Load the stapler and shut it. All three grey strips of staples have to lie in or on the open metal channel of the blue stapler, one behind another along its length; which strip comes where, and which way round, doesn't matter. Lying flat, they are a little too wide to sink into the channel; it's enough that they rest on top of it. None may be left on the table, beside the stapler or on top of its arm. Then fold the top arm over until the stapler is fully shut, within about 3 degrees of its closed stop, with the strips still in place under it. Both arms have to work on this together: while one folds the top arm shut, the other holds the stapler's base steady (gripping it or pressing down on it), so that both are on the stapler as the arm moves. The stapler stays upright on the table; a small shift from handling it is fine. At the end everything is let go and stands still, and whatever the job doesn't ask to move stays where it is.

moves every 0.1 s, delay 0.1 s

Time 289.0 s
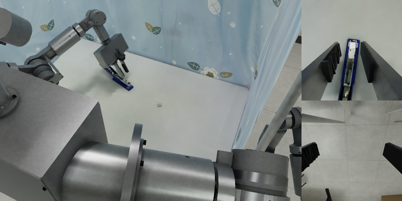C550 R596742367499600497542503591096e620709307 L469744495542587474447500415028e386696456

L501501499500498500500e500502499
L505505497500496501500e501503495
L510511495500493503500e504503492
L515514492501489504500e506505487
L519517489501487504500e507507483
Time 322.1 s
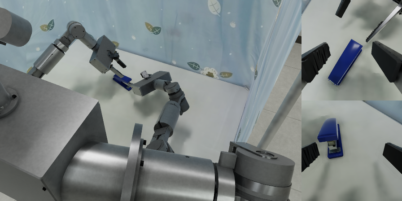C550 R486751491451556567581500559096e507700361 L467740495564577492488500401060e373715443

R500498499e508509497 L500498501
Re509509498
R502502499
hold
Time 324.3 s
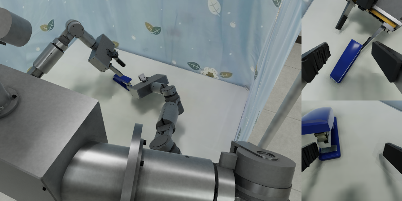C550 R482760495451556567581500559096e512699366 L467739495564577492488500401060e373714444

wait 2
R500502500e502501500
R500506500e504502501
R501507500e504501501
R500503499e502501500
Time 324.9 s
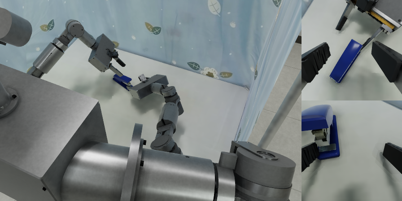C550 R482761496451556567581500559096e513699366 L467739495564577492488500401060e373714444

R500502499
R501502499
hold
hold
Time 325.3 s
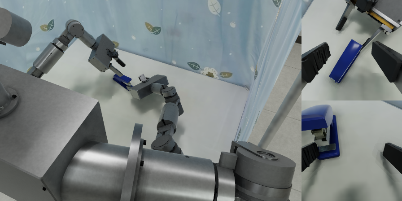C550 R482761496451556567581501558096e513699366 L467739495564577492488500401060e373715443

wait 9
L502504499500500500460
L504509499500500500460
L504510499500501500465
L504509499500501500476
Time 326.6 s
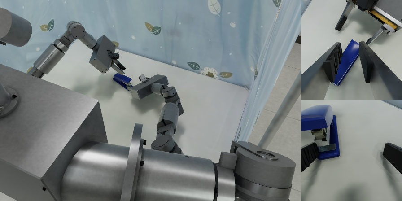C550 R482761496451556567581501558096e513699366 L468741495564576492488500401001e373715443

L503507499
L503507499
L503507500
L502506499
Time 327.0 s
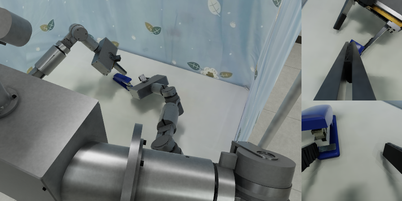C550 R482761496451556567581501558096e513699366 L470744495564576492488500401000e373715442

L502505499
L502505500
L502504500
L502503499
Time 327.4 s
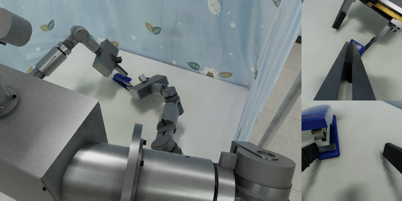C550 R482761496451556567581501558096e513699366 L471746494564576492488500401000e374715442

L501503499
L501504500
L501502500
L500501499
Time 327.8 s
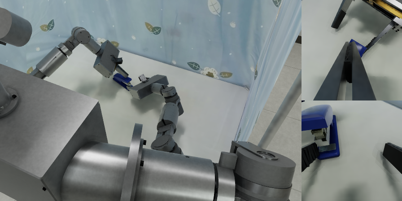C550 R482761496451556567581501558096e513699366 L471748494564576492488500401000e374715442

L500502500
L500503500
L500503500
L500503500
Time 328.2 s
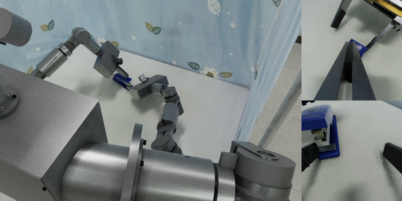C550 R482761496451556567581501558096e513699366 L471748494564576492488500401000e374715442

L499503500
L499503500
L500502500
L500502500
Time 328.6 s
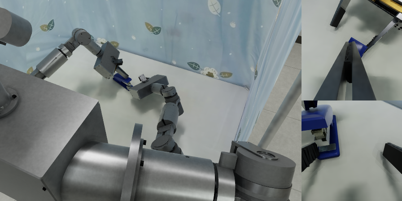C550 R482761496451556567581501558096e513699366 L471749494564576492488500401000e373715442

L500503500
L500503500
L499502500
hold
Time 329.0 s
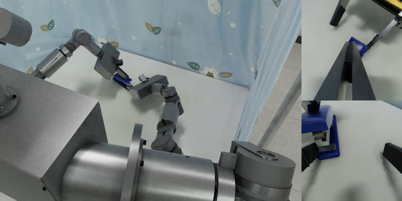C550 R482761496451556567581501558096e513699366 L471750494564576492488500401000e373715442

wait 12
R500497499 L500494500
R500492499 L500488500
R499494500 L501492500
L501498500
